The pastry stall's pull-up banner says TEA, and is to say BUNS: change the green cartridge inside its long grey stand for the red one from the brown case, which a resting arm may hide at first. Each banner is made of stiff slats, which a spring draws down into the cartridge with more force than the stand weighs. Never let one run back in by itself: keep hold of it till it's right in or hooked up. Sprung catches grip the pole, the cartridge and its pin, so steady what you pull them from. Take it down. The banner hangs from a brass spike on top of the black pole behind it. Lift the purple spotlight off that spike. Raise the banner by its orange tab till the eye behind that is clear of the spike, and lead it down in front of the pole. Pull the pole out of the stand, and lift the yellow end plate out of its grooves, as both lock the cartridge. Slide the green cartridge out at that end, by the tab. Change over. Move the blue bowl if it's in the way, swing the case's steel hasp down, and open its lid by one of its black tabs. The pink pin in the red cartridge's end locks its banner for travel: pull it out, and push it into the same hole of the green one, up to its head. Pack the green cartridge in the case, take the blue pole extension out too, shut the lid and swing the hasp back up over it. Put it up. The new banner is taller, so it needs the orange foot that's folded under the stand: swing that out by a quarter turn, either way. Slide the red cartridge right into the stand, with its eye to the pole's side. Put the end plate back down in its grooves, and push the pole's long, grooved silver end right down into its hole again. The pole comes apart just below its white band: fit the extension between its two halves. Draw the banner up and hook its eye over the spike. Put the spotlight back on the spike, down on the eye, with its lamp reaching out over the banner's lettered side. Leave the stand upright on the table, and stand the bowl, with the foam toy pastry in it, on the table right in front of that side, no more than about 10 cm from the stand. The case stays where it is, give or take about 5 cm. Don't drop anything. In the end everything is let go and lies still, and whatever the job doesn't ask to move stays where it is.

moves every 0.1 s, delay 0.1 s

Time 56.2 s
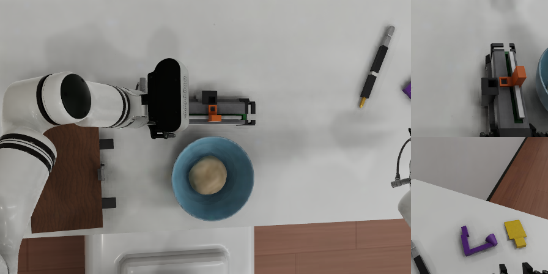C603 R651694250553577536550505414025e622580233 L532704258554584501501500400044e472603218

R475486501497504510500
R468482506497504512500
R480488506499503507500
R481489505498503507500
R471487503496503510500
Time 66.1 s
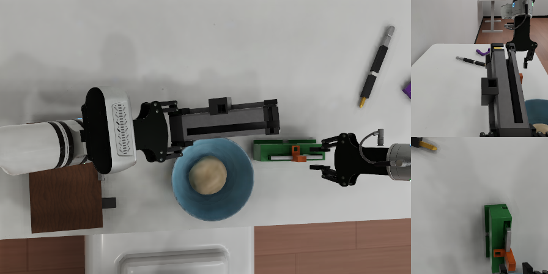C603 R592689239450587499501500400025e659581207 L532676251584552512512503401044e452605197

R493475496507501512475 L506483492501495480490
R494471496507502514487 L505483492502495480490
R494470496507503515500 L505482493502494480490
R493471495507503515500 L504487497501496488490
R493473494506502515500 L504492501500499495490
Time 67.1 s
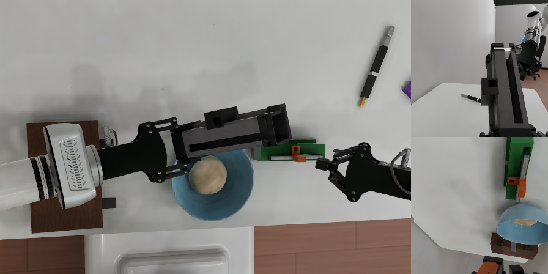C603 R579665239416550521493528404000e664593180 L533669246595522521522500402044e460614192

R475493507505501513500 L501497502
R480495506504501510500 L501498501
R488497503502501506500
R490497502501501505500
R490497503502501505500
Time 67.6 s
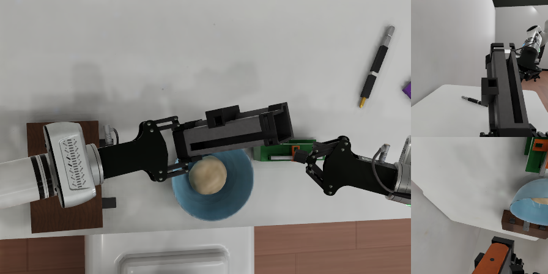C603 R570662242409533525486534407000e657605178 L534668246595521521522500402044e460614192

R490498503502501505500
R491498503502500504500
R492498502501500504500
R491497502502500504500
R491497503502500504500
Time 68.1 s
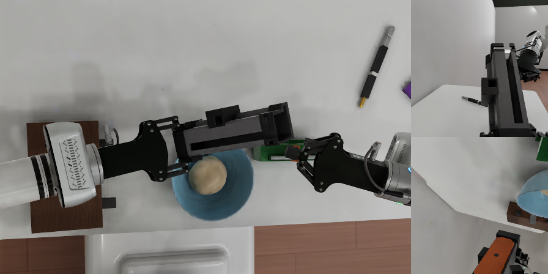C603 R566661243407526527483536408000e653609178 L534668246595521521522500402044e460614192

R493498502501500503500
R496499501
R498499501
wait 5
R489496500
R478493501500501501500
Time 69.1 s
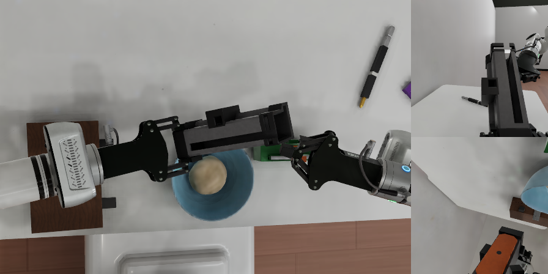C603 R563660244407522528482537409000e651611179 L534668246595521521522500402044e460614192

R480494508
R488497515
R492498522
R494497523
R492499522
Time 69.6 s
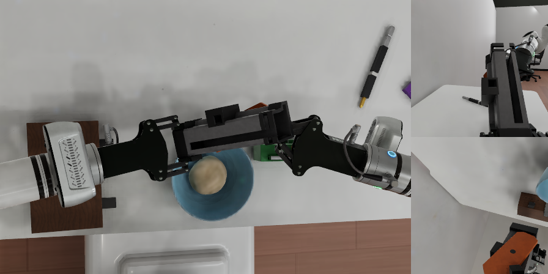C603 R556658251407522528481537409000e648612184 L534668247595521521522500402044e460614192

R491501519
R492500512
R493501509
R494503509
R494502508
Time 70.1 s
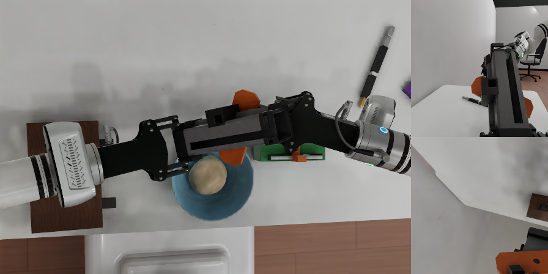C603 R553658259407522528481537409000e644613191 L534668247595521521522500402044e460614192

R495501505
R495501504
R494502504
R494503504
R495503504
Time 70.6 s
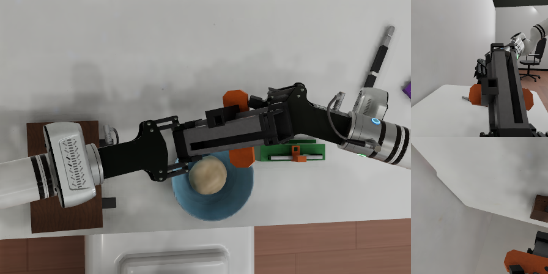C603 R551660262407522529481537409000e642614194 L534668246595521521522500402044e460614192

R497501502
R498500500
R498500499
R498500499
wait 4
R513501500
R528503501500498500500
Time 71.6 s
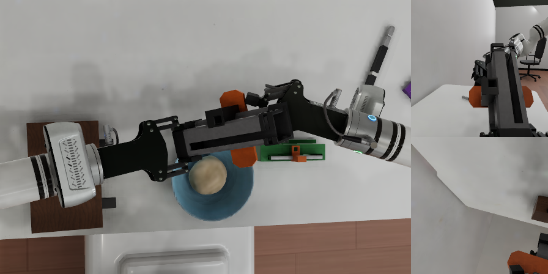C603 R551660263406521528481537409000e641614196 L534668246595521521522500402044e460614192

R531504504
R531501501
R533499495
R535500496
R531501490506501497524
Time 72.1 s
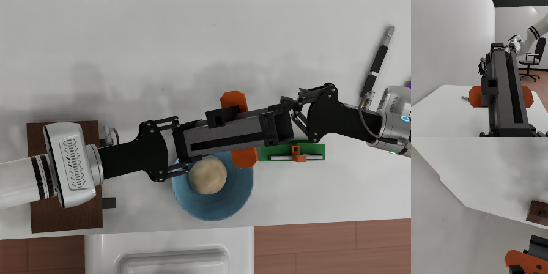C603 R565660261406521526483537409000e644612196 L534668246595521521522500402044e460614192

R527500485512501495524
R518503484514502494518
R510504486516502493500
R506503485516501493500 L499504507499501508490
R507503486515502494500 L499508514498503515490
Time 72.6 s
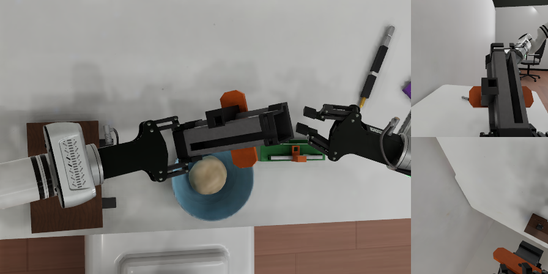C603 R573660254408522532487560421023e650611183 L534669247595523521521499402044e459614193

R506503486515502494500 L496508518499505518490
R505503485516502493500 L496508518499505519490
R504502485516501493500 L497507519499505519490
R504503485515501494500 L497507518499505519490
R504503486515502494500 L496507520499505519490
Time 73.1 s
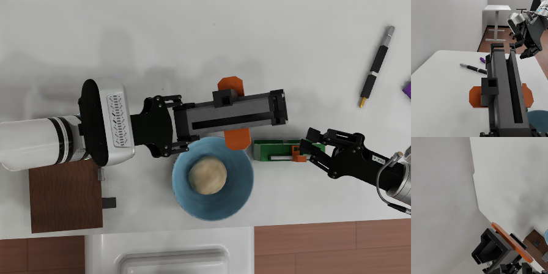C603 R575660247411523540496583444023e649612168 L534674255584553512514500401044e453604201

R504503485515502494500 L496507520499505519490
R504502485516502494500 L497507521500505519490
R504502485515501495500 L498507521500506519490
R503502485515501495500 L498516518499505517490
R503502485515501494500 L498525515500504514490
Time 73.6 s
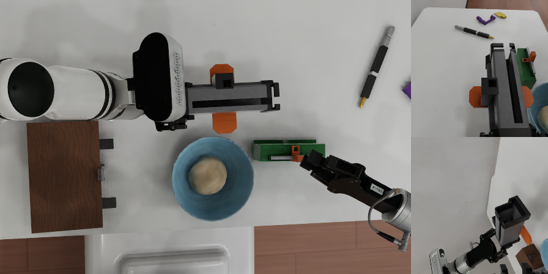C603 R576661239415520548506596472023e644614156 L533679263562578503505500400044e458593217

R502502490508501497500 L499533504499502508490
R501501497 L501534499
L500529496
L501523493
L501519492
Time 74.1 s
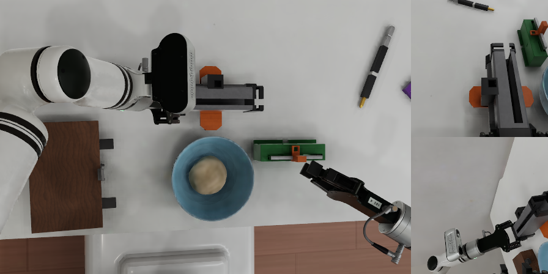C603 R576661236416518551510598482023e641615152 L532693264554584501501500400044e469597222

L500516492
L499513493
L498511495
L498509495
L498508496
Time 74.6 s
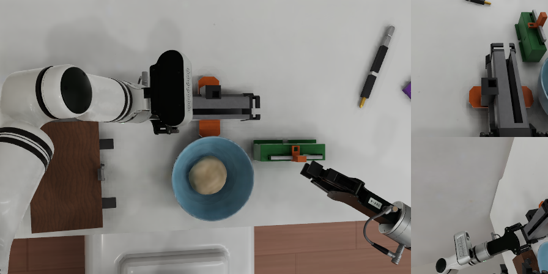C603 R576661236416518551510598482023e641615152 L533701260555584501502500400044e470601219

L498507496
L498505498
L498506499
L498507499
L498506499
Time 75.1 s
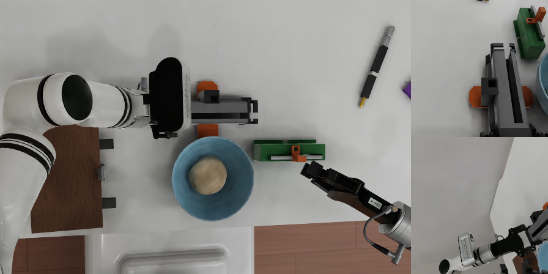C603 R576661236416518551510598482023e641615152 L533703258555584501502500400044e471603218

L498503501
L498501502
L498501501
L498501501
L498501501
L498501501
L498501501
L498501501
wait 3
L499501500501500500516
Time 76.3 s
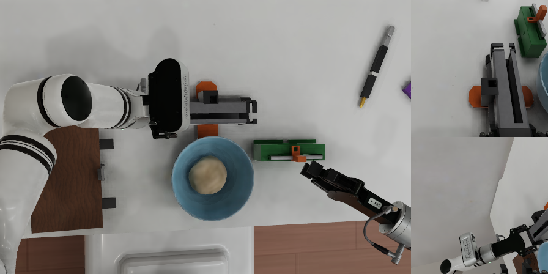C603 R576662236416518551510598482023e641615152 L533704258555584501503500400044e471603218

L499501500501500500516
L498501500500500501514
hold
hold
hold
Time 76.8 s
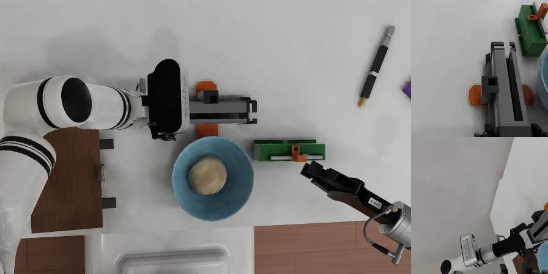C603 R576662236416518551510598482023e641615152 L532705259554584502503500400059e470603218

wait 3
L491490499
L481480499
L470478493500500503500
L467480486500500506500
L469484481500501508460
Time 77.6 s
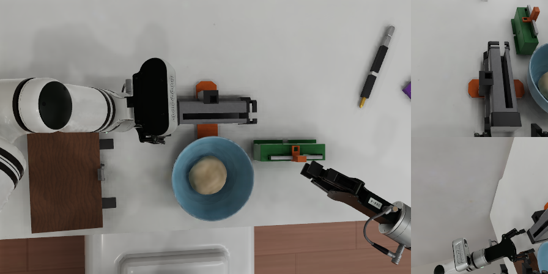C603 R576662236416518551510598482023e641615152 L525697256552585501504499400059e461597216

L471488479500500509460
L474490480501501509460
L474489480501501509473
L474488479500500510487
L476488480500501509500
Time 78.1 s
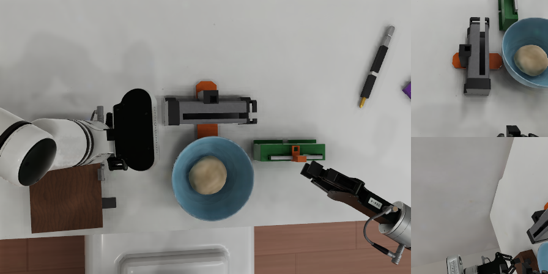C603 R576662236416518551510598482023e641615152 L511692245537593501505499400000e448584214

L477489482501502509500
L478490483501501508500
L482491485500501507500e491490492
L485493488500500506500e493496492
L491497491500500503500
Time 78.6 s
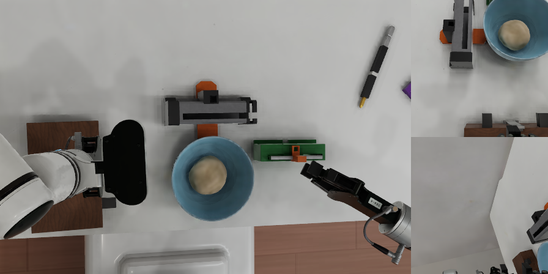C603 R576662236416518551510598482023e641615152 L499687237523597502505500400000e444575213

L494503493500501502500
L494507494500500503500
L496507493
L498506493499500501500
L498506494499500502500
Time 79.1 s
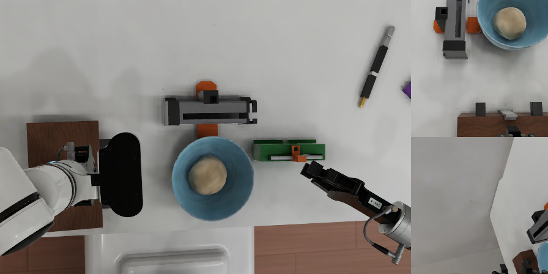C603 R576662236416518551510598482023e641615152 L496688234519598502504501400000e443575211

L498506495e499511495
L498505495500501501500e498511493
L498505494
L500503496
hold
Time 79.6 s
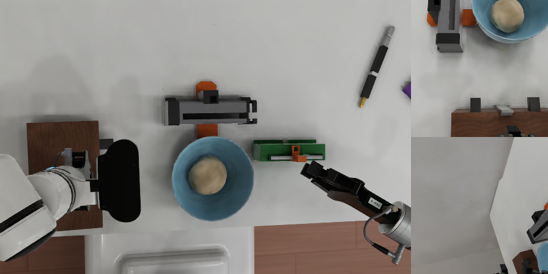C603 R576662236416518551510598482023e641615152 L494691232516599502504501400000e443578210

hold
hold
L503512499499499501500
L505523500
L509520500
L512513500
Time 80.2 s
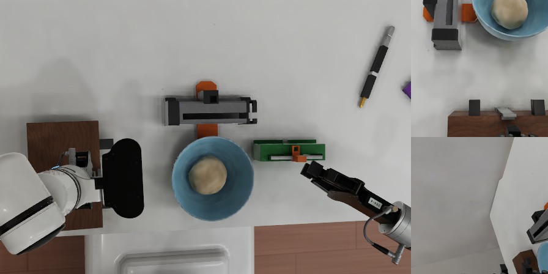C603 R576662236416518551510598482023e641615152 L495696232515599501505500400000e445582211

L515507501
L518504502e509514502
L513501502e505511499
L511503500
L509505500
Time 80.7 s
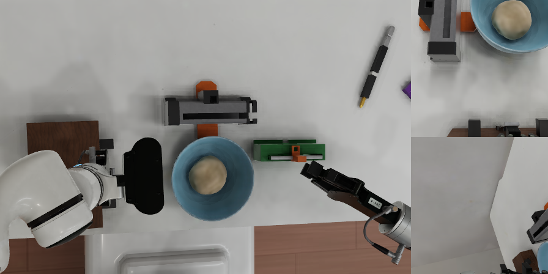C603 R576662236416518551510598482023e641615152 L502699232515599501505500400000e449589212

L511505501
L507503501
L505503501
L505504501
L506505501
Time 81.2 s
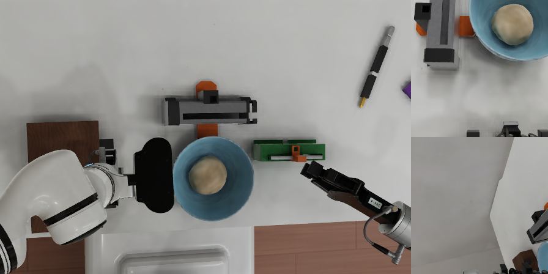C603 R576662236416518551510598482023e641615152 L506701232515599501505500400000e451591213

L506505501
L505505501
L503503501
hold
Le499503497
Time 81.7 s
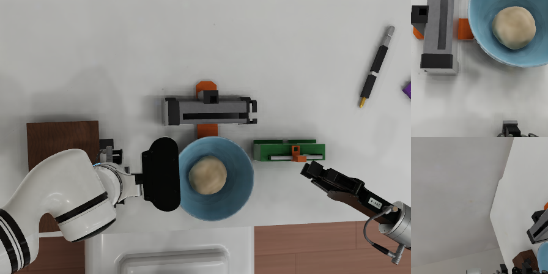C603 R576662236416518551510598482023e641615152 L508703232516599501505500400000e453593213

Le499503497
hold
hold
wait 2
L496487501500500500528
L492475502500500500528
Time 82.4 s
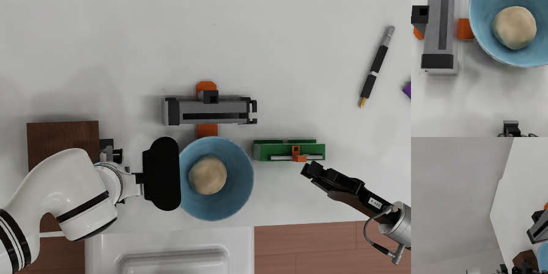C603 R576662236416518551510598482023e641615152 L508703232515599501504500400004e453593213

L488478516500500504521
L488486529500500507505
L492490529501500506500
L496504520500500504500
L497516515499500503500
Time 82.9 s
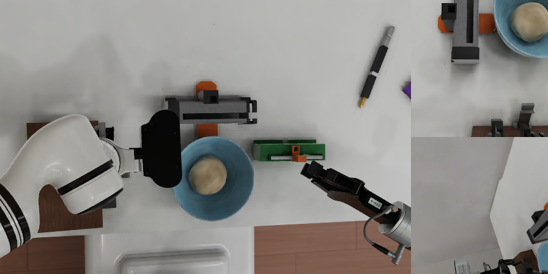C603 R576662236416518551510598482023e641615152 L503696242508600501504501400028e455588218

L501518508
L504515502
L503513499
L501513499
L501508499500500500495
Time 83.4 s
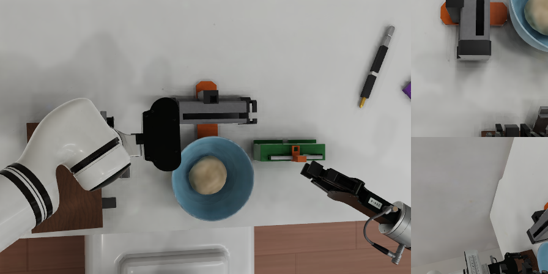C603 R576662236416518551510598482023e641615152 L503703245506600501504500400028e460592220

L501503499500500500495
L501500500500500500495
L500500500500499500495
L500500500500499500495
L500500500500500500495
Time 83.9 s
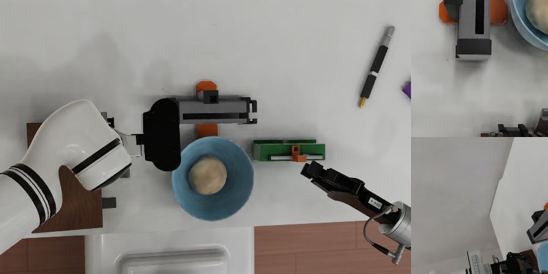C603 R576662236416518551510598482023e641615152 L503705245506600501505500400020e460593219

L500500500500500500495
L500500500500500500495
L500500500500500500495
L500500500500500500495
L495485499500500497508
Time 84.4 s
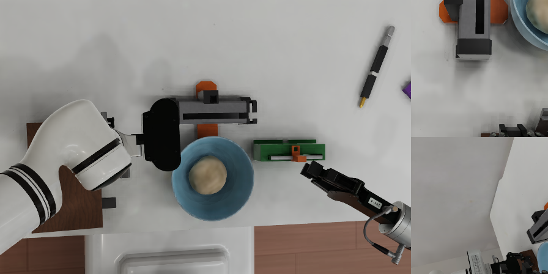C603 R576662236416518551510598482023e641615152 L503705245506600501505500400018e459592219

L490470499501500495500
L483464499501499494500
L479465499500500494500
L473469499500499494500
L470471499501499494500
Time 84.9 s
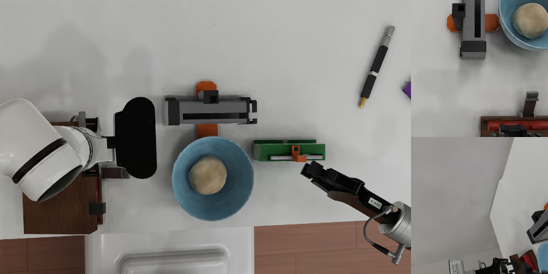C603 R576662236416518551510598482023e641615152 L497690244516599501503500400018e448583214

L465475498501498495500
L463479498500498495500
L462484497500498495500
L461488497500497495500
L472494498500498497500
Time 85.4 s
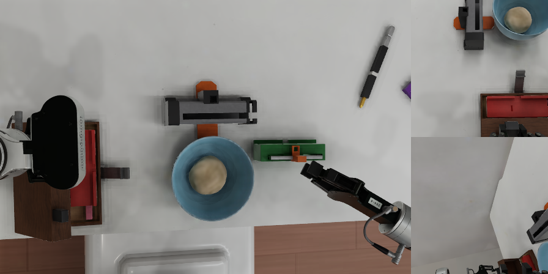C603 R576662236416518551510598482023e641615152 L482679244527596502502501400018e437574202

L472497498499498497500
L467498497500499495500
L473499497500497497500
L476503497499497498500
L477504497499500496500
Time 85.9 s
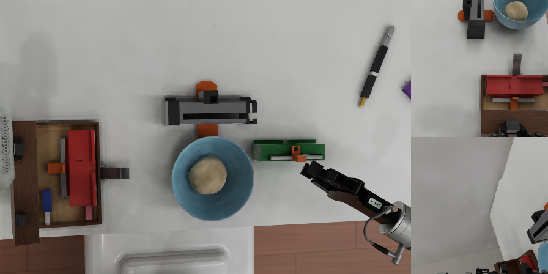C603 R576662236416518551510598482023e641615152 L468677243534594503504501400018e434574195

L482503498499498497500
L487504498499498498500
L488504498500500497500
L488504498
L494503498
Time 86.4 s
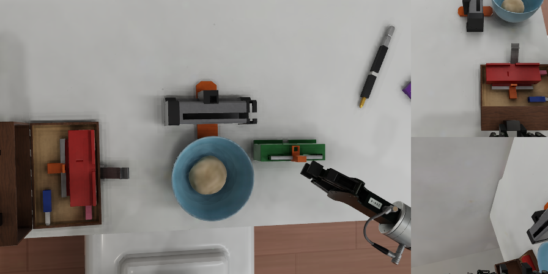C603 R576662236416518551510598482023e641615152 L459679243538592502504501400018e434578195

L496503498500499498500
L495503499
L494504498
L495503498499500498500
L496503499
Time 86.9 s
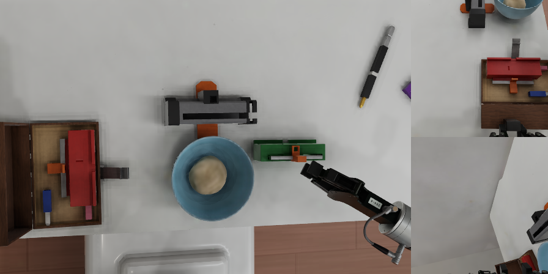C603 R576662236416518551510598482023e641615152 L456680243540592503505501400018e435580195

L496503499
hold
hold
L502500500
L502500500
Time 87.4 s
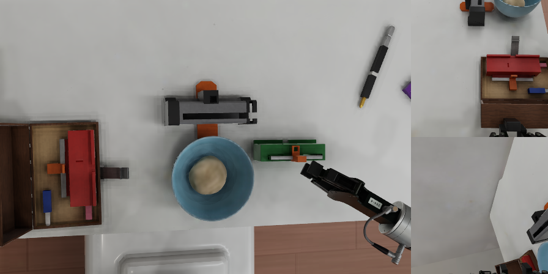C603 R576662236416518551510598482023e641615152 L454681243541591503505501400018e436582197

L502500500
hold
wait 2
L502500500500500499514
L502500500500500499512
L500499501501500500508
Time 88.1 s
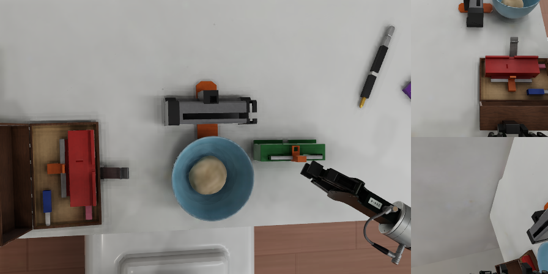C603 R576662236416518551510598482024e641615152 L454681242542591502505500400026e436582197

L499499502
hold
hold
hold
hold
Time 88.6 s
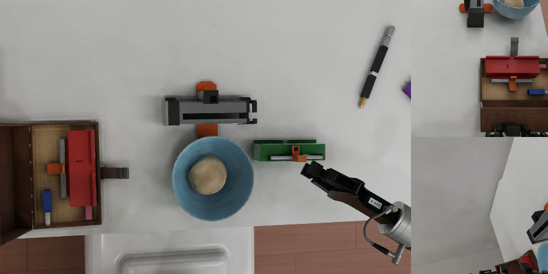C603 R576662236416518551510598482024e641615152 L454681242541591503504501400030e436581197

L495486499500501500500
L491473499500503501500
L500479500502510503500
L514491501504516504500
L520497500504519504500
L519497500503519505500
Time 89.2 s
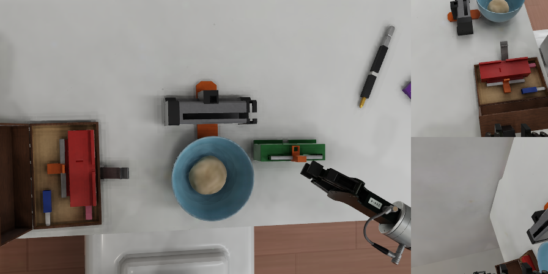C603 R576662236416518551510598482024e641615152 L456674242539592499488504401030e434576196

L518497501504519505500
L519497501504519505500
L518498500504519505500
L519497502504519505500
L519498501504519505500
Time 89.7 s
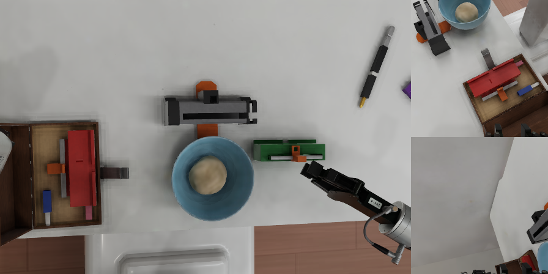C603 R576662236416518551510598482024e641615152 L466673242530595494456508411030e435573199

L520498501504519504500
L518500501504518504529
L518503501504519505529
L517507500504519505518
L517510501504519504500
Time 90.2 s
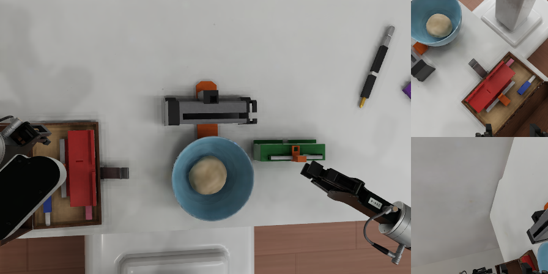C603 R576662236416518551510598482024e641615152 L475673241519598493429509431057e438572204

L516512501503519504500
L516512501503519504500
L517512500504519504500
L517512500504519504500
L517512500504519504500
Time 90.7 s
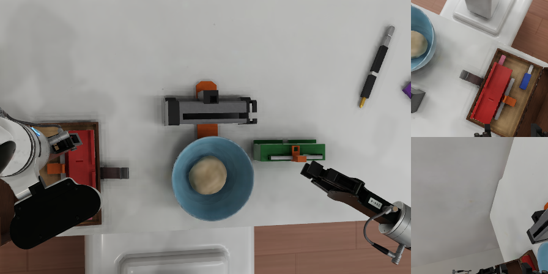C603 R576662236416518551510598482024e641615152 L482679241510599494409506458059e442575210

L516512501504520504500
L517512500504520504500
L517512501504519503500
L512507501502511502500
L506508501501504501500
